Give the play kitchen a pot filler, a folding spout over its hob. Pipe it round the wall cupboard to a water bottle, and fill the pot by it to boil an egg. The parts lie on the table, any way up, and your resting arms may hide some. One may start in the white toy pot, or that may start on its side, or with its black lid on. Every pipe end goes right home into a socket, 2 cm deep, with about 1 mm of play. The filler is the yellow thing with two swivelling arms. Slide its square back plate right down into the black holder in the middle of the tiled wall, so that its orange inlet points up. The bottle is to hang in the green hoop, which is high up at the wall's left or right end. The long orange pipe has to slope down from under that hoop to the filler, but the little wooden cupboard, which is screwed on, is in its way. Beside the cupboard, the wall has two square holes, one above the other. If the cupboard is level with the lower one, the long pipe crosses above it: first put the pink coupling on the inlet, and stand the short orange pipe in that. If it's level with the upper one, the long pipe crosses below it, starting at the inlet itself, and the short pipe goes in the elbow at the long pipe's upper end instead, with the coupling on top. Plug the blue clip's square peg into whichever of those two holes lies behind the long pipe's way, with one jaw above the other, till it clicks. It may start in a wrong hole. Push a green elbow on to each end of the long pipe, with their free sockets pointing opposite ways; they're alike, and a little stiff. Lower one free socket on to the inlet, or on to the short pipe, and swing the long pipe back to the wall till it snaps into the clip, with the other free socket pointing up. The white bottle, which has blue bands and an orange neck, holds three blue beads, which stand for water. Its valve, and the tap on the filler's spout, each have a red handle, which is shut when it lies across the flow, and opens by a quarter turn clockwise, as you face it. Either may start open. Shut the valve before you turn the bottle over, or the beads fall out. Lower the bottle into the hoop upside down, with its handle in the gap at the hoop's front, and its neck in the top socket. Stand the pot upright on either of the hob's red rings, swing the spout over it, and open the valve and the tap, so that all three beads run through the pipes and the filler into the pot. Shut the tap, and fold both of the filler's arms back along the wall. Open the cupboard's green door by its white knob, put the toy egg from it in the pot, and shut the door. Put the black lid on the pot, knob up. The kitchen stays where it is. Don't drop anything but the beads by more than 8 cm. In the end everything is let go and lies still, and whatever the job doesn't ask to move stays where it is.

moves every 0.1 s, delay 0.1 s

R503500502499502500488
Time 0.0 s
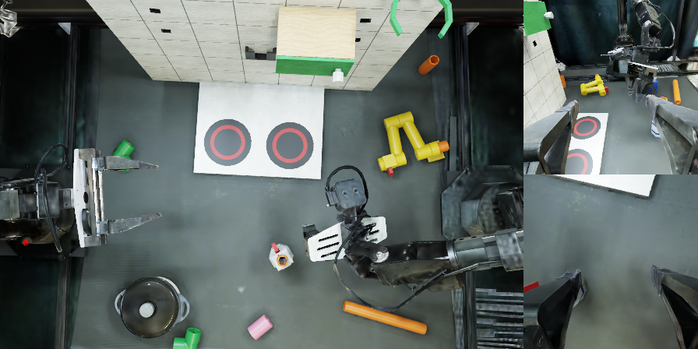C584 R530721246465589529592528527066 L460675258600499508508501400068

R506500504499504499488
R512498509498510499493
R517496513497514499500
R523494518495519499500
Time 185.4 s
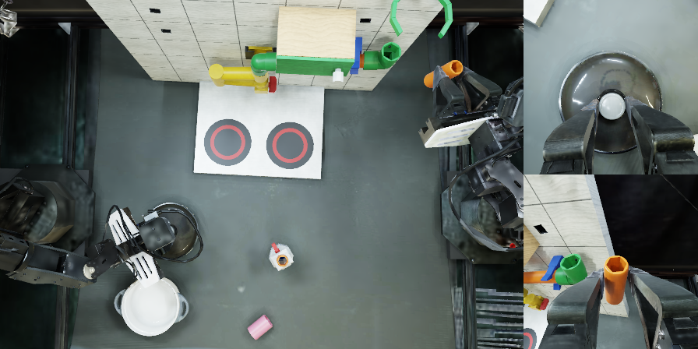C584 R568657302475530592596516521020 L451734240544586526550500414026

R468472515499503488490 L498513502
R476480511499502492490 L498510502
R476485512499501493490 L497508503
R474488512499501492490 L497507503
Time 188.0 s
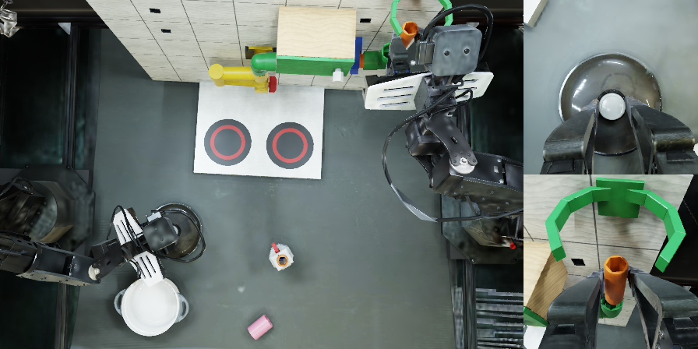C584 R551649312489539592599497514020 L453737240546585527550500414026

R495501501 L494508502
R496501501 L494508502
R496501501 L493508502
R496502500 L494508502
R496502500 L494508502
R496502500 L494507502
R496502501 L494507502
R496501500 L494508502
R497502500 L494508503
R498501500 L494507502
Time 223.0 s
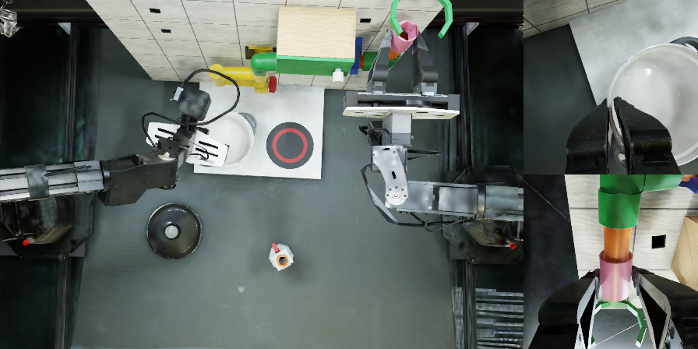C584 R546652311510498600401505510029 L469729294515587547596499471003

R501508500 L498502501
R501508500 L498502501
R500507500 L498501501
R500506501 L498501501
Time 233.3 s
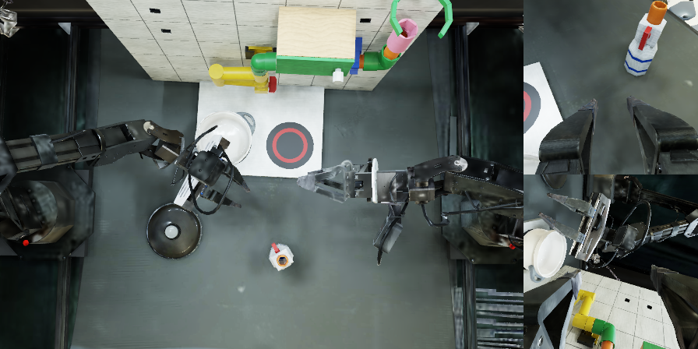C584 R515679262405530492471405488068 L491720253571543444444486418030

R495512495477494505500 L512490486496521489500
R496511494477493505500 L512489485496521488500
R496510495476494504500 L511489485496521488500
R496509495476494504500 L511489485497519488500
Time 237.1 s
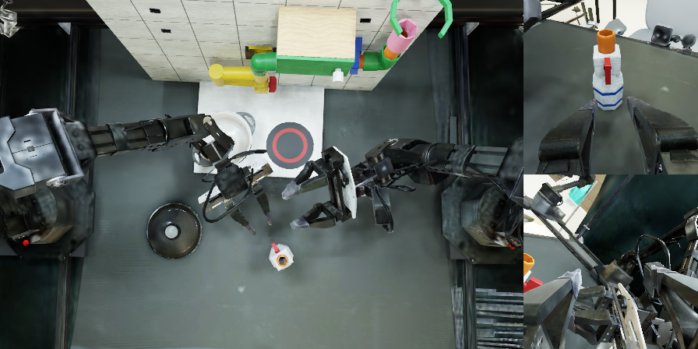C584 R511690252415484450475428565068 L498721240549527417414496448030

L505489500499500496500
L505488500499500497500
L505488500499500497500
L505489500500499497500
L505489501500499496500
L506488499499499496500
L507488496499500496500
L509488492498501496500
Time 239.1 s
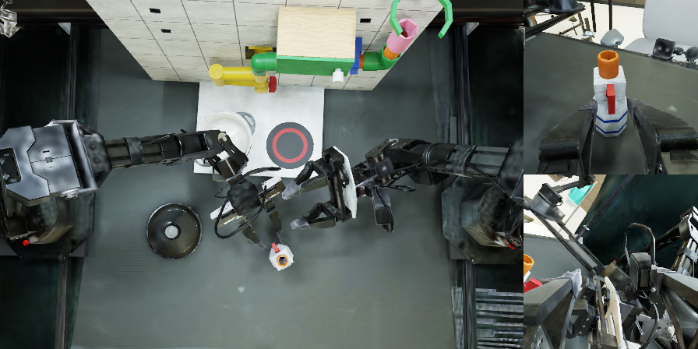C584 R511690252415484450475428565068 L504720231547523415413496451030

L507487499499499496500
L506487499499499496500
L506487500499499496470
L506487500499500496470
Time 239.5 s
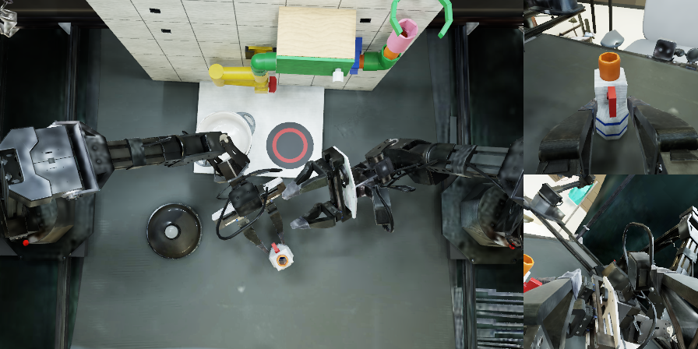C584 R511690252415484450475428565068 L505720231547522415413496451012

L505488499499500496483
L505487500499500496494
L505487500499499496494
L505487500499500496495
L505488500499500496495
L505487500499499496495
L505487500499500496495
L505488500499500496495
L505487500499500496495
L505488500499500496495
L505488500500499496495
L505486499499500496495
L505487500499500496495
L505487500499499496495
L505487500499500496495
L505488500500499496495
L504488500499500496495
L504488500499500496495
L504488500499500496495
L505487500500500496495
L505487500500500496495
L504488499500500496495
L505487500499499496495
L504488500499499496495
L505488501499499496495
L505488500499500497495
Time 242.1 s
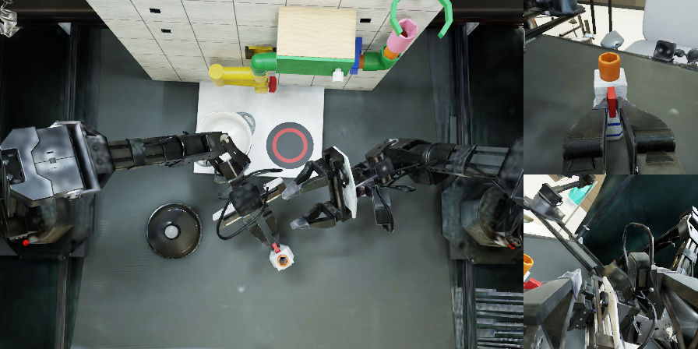C584 R511690252415484450475428565068 L505720231547522415413497451006

L505487500499499496495
L504487500499500496495
L505487500499499496495
L503485498499500497495
L503482499499500496495
L496479496499500497495
L490474494499499496495
L481467488502500497495
L477463485504501498495
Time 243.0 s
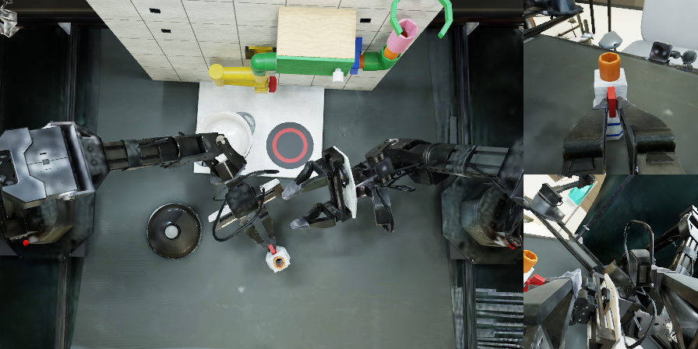C584 R511690252415484450475428565068 L501718229547523415413496451006

L476459485508502499495
L476458486511503501495
R498500499 L482455491515504503495
R497500499 L487453494518505504495
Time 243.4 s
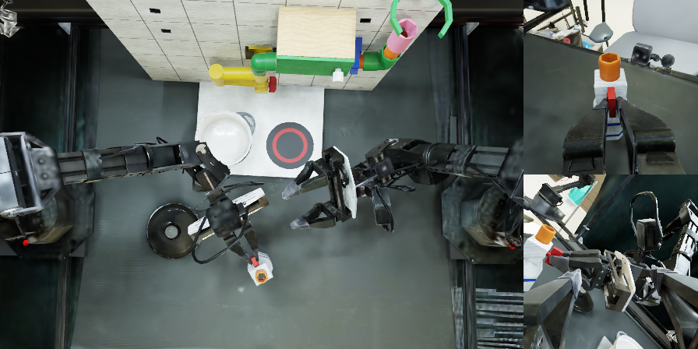C584 R511690252415484450475428565068 L492708225541537417411495454006

R494499497 L494451498520505503495
R491497495 L500448502520505502495
R487497492 L503447505520506501495
R485496491 L503447507520506502494
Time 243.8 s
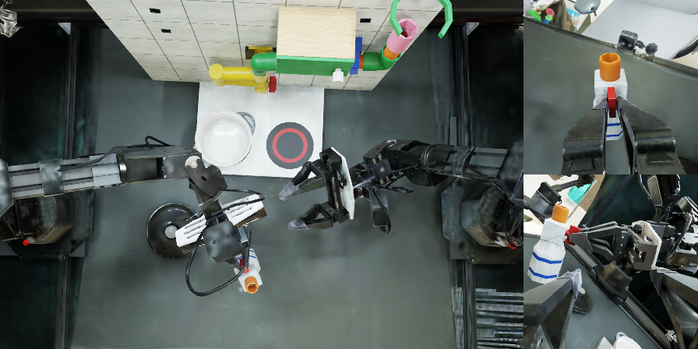C584 R508690251415484450476428565068 L490696225529562428409495459007

R485496491 L504448508519506501495
R487497492 L504452507516506501494
R489498494 L504457506513505500494
R492499496 L503469502507503499494
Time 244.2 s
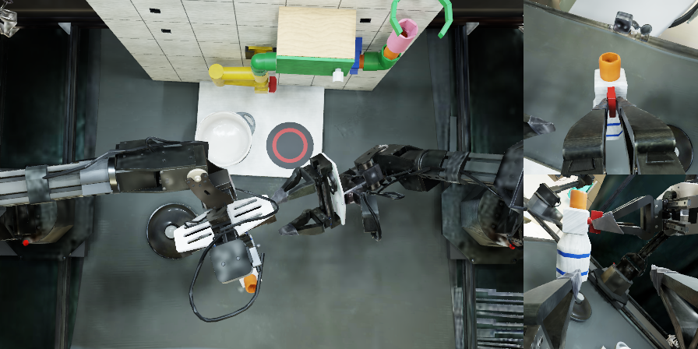C584 R505688249415484450475428565068 L490685228521576439407497464007

R493500496 L503475501506502498494
R493499497 L504477501505502499494
R493498496 L504475500505502499494
R494499496 L503478500504502499494
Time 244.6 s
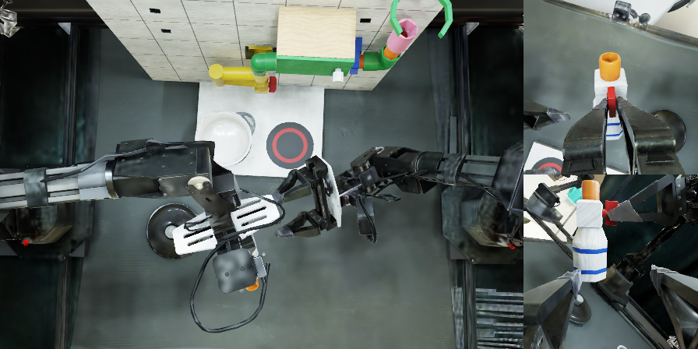C584 R503688248415484450476428565068 L491681230518581445406497465007

R495499496 L503479500503502498494
R496499497 L503481499501502497495
R496500497 L503481498501501497494
R495499497 L502480498502501498494
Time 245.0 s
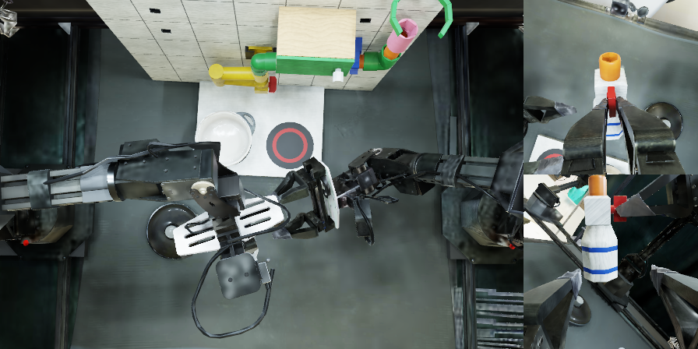C584 R502688247415484450475428565068 L491679231516584448406497466007

R495500497 L502480498502502498494
R496499497 L502483497
R497499498 L501486497500501497494
R497500498 L501487496499500497494
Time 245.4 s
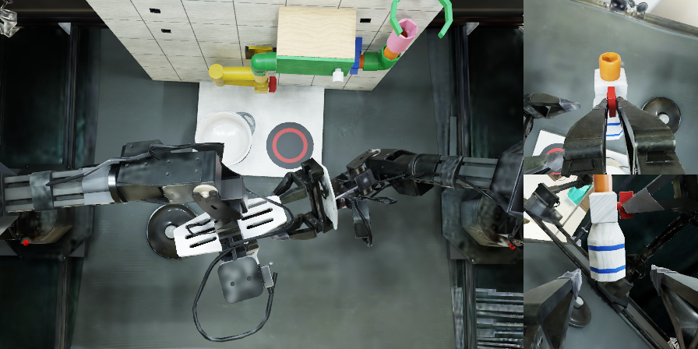C584 R502688247415484450475428565068 L491678232514586451406497467007

R498499498 L502487496499500497494
R498499498 L502486495498501496494
R498500498 L501487496498501497494
R498500498 L501487496498501497494
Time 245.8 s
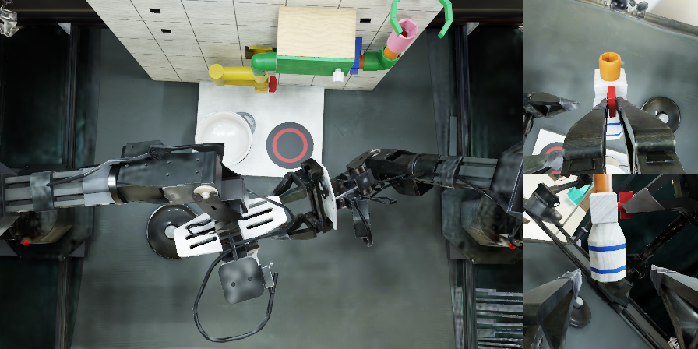C584 R502688247415485450475428565068 L491677232514586451406496467007

R498500499 L502487496498500496494
R498500498 L502487495498501496494
R498500498 L501486495498501496494
R498499498 L501487495498501496494
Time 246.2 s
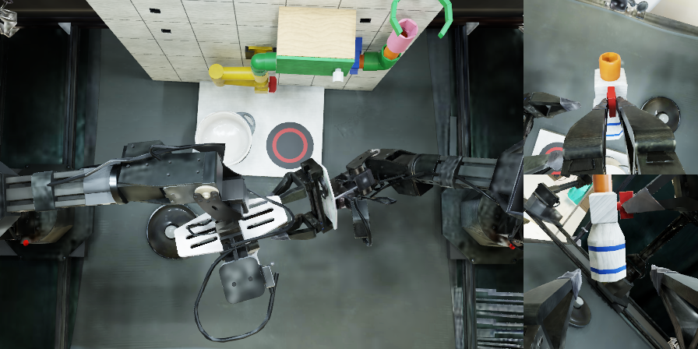C584 R501688247415484450475428565068 L491678232514586451406496467007

R498500499 L501487495498501496494
R498500499 L501487496498501496494
L501487495498501496494
L500487496498501497494
L501487496498501497494
L501487496498501497494
L502486496498500496494
L501486495498501496494
L501487495498501496494
L501486495498501496494
L501486495498500496494
L501486496498500496494
L501487495498501496494
L501486496498501496494
L501486495498501496494
R499500501500501501500 L500487495498501496494
R499502501 L501487495498500496494
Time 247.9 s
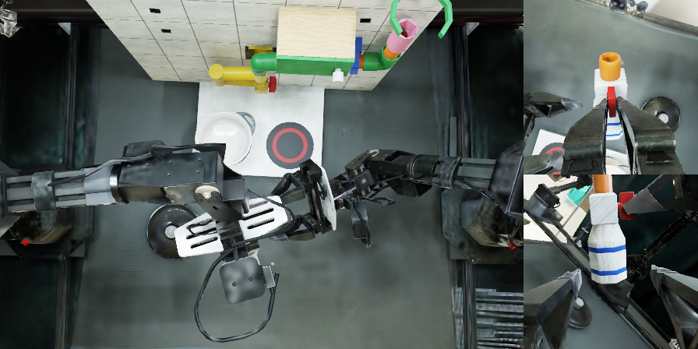C584 R501688247415484450475428565068 L491678232514586451406496467007

R497505500501501502500 L501487496498501496494
R495506500503501503500 L500486496498501496494
R494507500503501503500 L500486496498501497494
R493506500503502503500 L500486496498501497494
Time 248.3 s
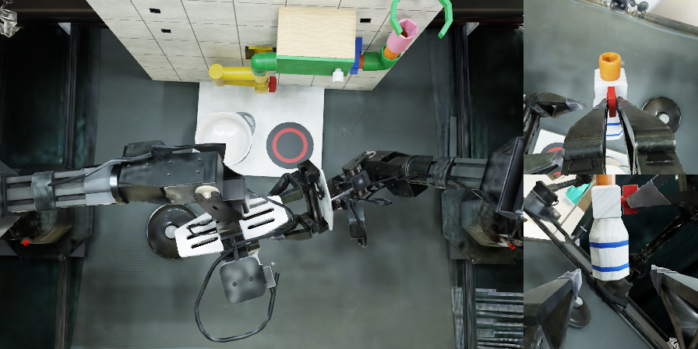C584 R499691247414483451478426564068 L491678232514586451406496467007

R491503499502501502500 L501486496498501496494
R490501497 L501487495498500496494
R486498494 L501487496498500496494
R485496492 L501487495498501496494
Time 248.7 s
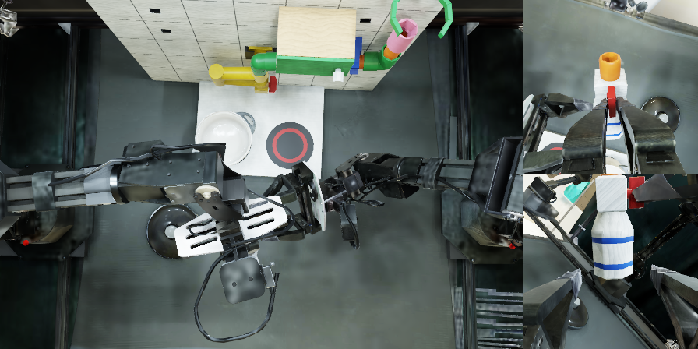C584 R496691246414483451479425563068 L491677232514586451406496467007

R488497493 L500487495498501496494
R490497494 L500487495498501496494
R490497497 L500487495498501497494
R491497496 L500488496498501497494
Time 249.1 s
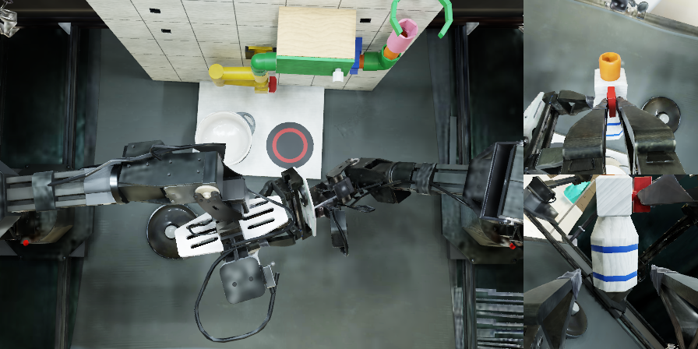C584 R492690244414483451479425563068 L491677232514586451406496467007

R493497496 L500487496498501497494
R493497496 L501487495498501496494
R493496496 L501487496498500496494
R494497497 L501487496498500496494
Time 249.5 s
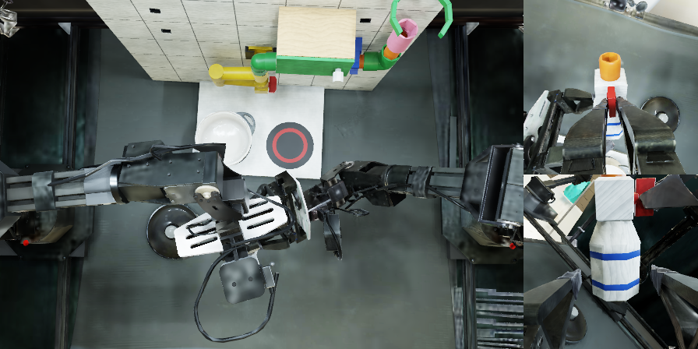C584 R490690242414483451479425563068 L491677232514586451406496467007

R495498498 L500487496498501496494
R496498499 L500486495498501496494
R498498500 L500487496498501497494
L500488496498501497494
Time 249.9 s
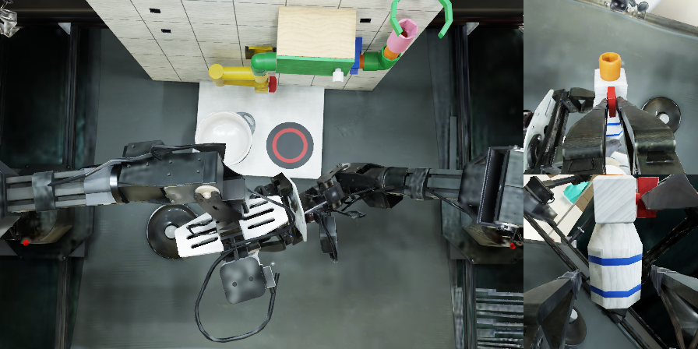C584 R488689242414483451479425563068 L491677232514586451406496467007

R499498500500501501460 L500487496498501496494
R499499500500501501460 L501487496498500496494
R500499499500500501460 L500487495498501496494
R500499501500500501460 L500487496498501496494
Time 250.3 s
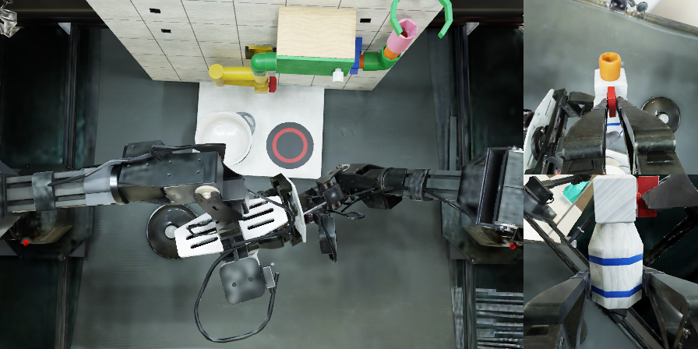C584 R488690241414483452479426563046 L491677231514586450406496467007

R500498501501500501460 L500487496499501497494
R500498501501500501460 L500487495499501496494
R500498501 L500488496498500497494
L500487497498500496494
R500498502 L500487497498500496494
R500498501 L500488496498501497494
R500499502 L500487496498501496494
L500487497499500497494
R500498501 L500488497499500497494
L500487496499501496494
R500498502 L500487496498501497494
R500498501 L500487497498501497494
R500498502 L500487497498500496494
R500498501 L501487497498500496494
L500487497498500497494
R501498500 L501487497498500496494
L500487497498501497494
L500487497498501496494
L501487497498500496494
L501488497498500496494
L500487497498500496494
L500487497498501497494
L500487497498500497494
L500487497498500496494
L501487497498500496494
L500487497498501497494
L500487498498500497494
L500487497497498499494
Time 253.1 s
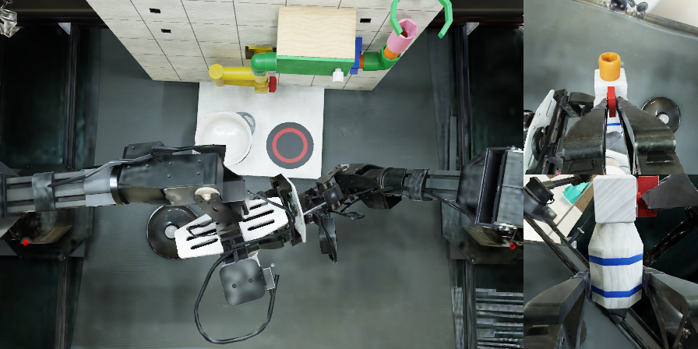C584 R488689241414483451479425563046 L491677231514586451406496467007

L500487497497495501494
L500487497495490506494
L500487497494486509494
L500487498494485510494
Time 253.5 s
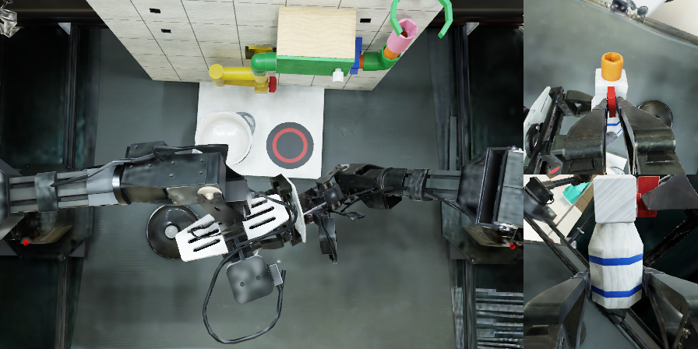C584 R488689241414483451479425563046 L491677231512586450411487457007

L500487497494485510494
L500486497494485511495
L500486497493485511494
L500486497493485510494
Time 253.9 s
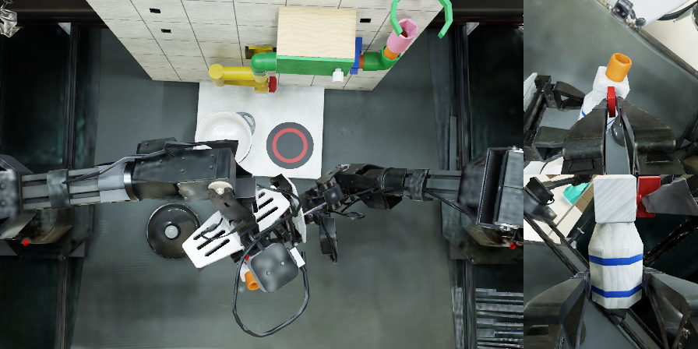C584 R488689241415483451479425563046 L492677231507585447425470441007

L500486498493485510495
L500487497494486511494
L500487498494486511495
L499487497494486510495
